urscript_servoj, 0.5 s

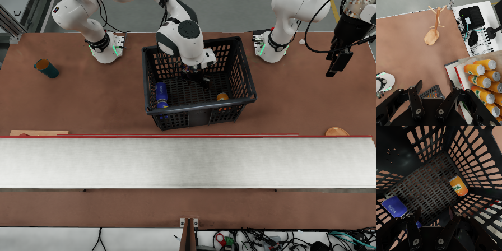R joints 53 21 4 -103 2 129 -96, 353 44 207, 1 12 -99, 47 88 10, 81. L joints -24 -29 6 -120 15 102 -89, 450 463 494, 25 13 -96, 91 -36 19, 80. Camera 830 11 1019, -32 -1 -95, 0 100 -1
servoj([0.9283, 0.3612, 0.0724, -1.7898, 0.0299, 2.2535, -1.6688]) # right
rq_move(23) # right
servoj([-0.4133, -0.5007, 0.1084, -2.0896, 0.2635, 1.7825, -1.5578]) # left
rq_move(24) # left

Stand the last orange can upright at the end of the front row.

servoj([0.8634, 0.6977, 0.2152, -1.5361, 0.0228, 2.4739, -2.1756]) # right
rq_move(24) # right
servoj([-0.3600, -0.5859, 0.1325, -2.1773, 0.2101, 1.8036, -1.5638]) # left
